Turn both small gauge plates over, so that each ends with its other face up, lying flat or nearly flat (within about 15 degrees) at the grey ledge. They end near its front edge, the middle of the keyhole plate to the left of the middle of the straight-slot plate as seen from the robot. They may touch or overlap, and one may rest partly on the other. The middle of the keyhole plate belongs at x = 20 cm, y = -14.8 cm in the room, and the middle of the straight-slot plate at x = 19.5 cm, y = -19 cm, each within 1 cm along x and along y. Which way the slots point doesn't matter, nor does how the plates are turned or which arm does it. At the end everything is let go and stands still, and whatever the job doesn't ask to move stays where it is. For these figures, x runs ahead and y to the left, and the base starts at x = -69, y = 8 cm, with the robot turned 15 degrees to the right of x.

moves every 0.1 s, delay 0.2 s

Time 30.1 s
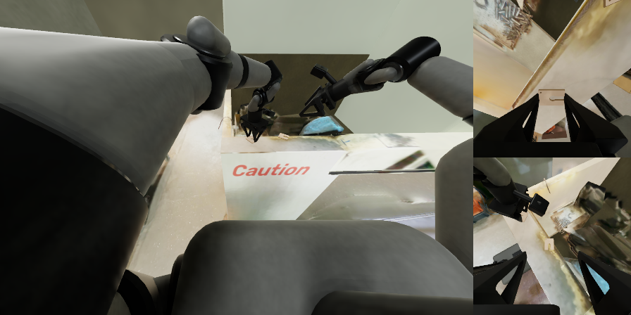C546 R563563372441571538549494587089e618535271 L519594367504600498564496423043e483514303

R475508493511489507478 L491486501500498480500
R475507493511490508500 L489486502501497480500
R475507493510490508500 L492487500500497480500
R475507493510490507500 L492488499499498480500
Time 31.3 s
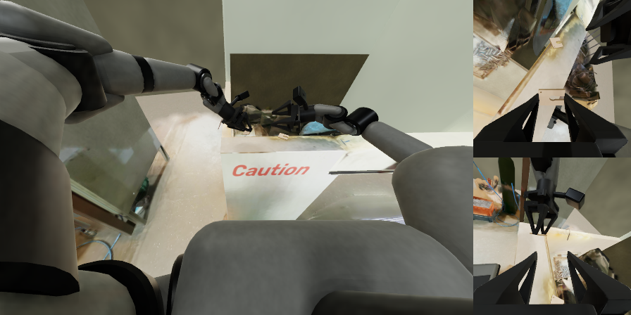C546 R534570365410532530516460590052e616559269 L514582364575566498544448427043e444514294

R480503496506493506500 L497491499500499487500e483512494
R483502497506494505500 L498492498500499487500
R485501498508493505500 L499491499500499486500
R485502497507493505500 L499490499500499487500
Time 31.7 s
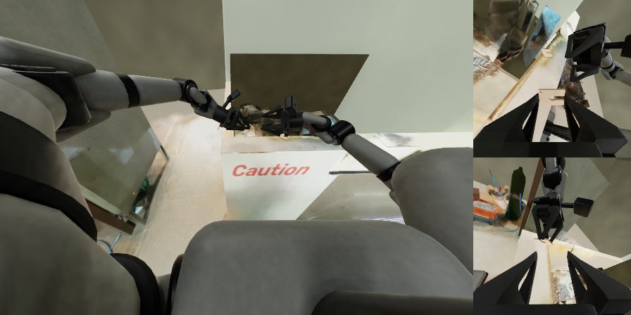C546 R524571364404520521509449586052e610571273 L513579364589546499531438428043e436520291

R488501498508492506500 L499489499500499485500
R489500498509491507500 L500486498500499482500
R492501500506493505500 L499491499499499487500
R492499499506493504500 L498493499499498488500
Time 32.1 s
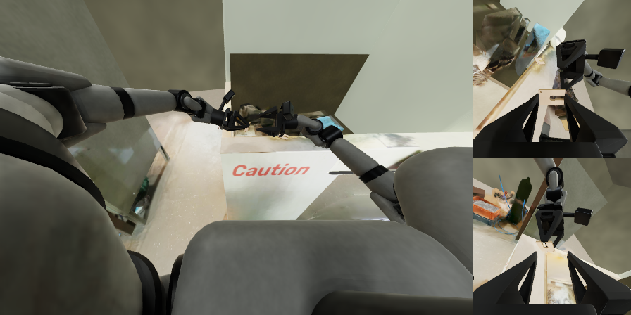C546 R520572363401510512504440580052e604577276 L513575363597526499518432429043e432524290

R492498499508492505500 L500487500500498485500
R492498500508493505500 L499489499500499486500
R492499499506494504500 L498493499500499489500
R493498499506495504500 L499491499501499490500
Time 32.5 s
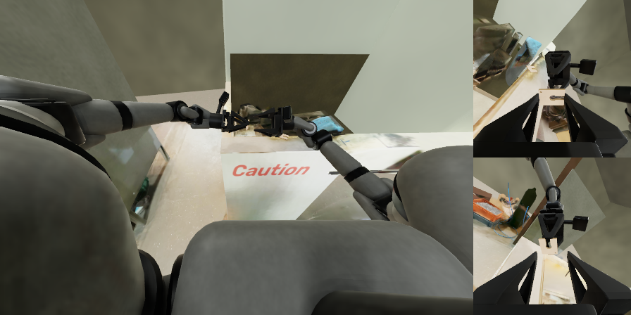C546 R517572363400503503500433574052e598581280 L512574362600509501507429430043e430528289

R495498499503497502500 L500491500501500494500
R497499499 L500494501
L500494502
R499499499 L500494501
